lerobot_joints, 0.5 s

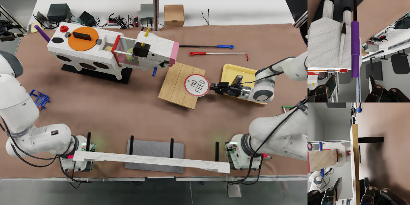R joints -29 26 11 -152 89 101 -87, 377 -367 95, 28 95 -13, -4 -12 -99, 40. L joints 14 41 47 -73 -81 65 -57, 624 794 368, 38 -82 -42, 91 42 1, 59. Camera -85 10 1040, 35 2 -94, 0 -100 -2
{"right_j1.pos": -28.6, "right_j2.pos": 25.8, "right_j3.pos": 10.9, "right_j4.pos": -151.8, "right_j5.pos": 88.6, "right_j6.pos": 101.0, "right_j7.pos": -87.0, "right_grip.pos": 48, "left_j1.pos": 14.2, "left_j2.pos": 41.1, "left_j3.pos": 46.7, "left_j4.pos": -73.2, "left_j5.pos": -81.4, "left_j6.pos": 65.0, "left_j7.pos": -57.3, "left_grip.pos": 70}

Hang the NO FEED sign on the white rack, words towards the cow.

{"right_j1.pos": -26.3, "right_j2.pos": 30.3, "right_j3.pos": 10.5, "right_j4.pos": -140.7, "right_j5.pos": 76.3, "right_j6.pos": 99.2, "right_j7.pos": -79.3, "right_grip.pos": 47, "left_j1.pos": 14.2, "left_j2.pos": 41.1, "left_j3.pos": 46.7, "left_j4.pos": -73.2, "left_j5.pos": -81.4, "left_j6.pos": 65.0, "left_j7.pos": -57.3, "left_grip.pos": 70}
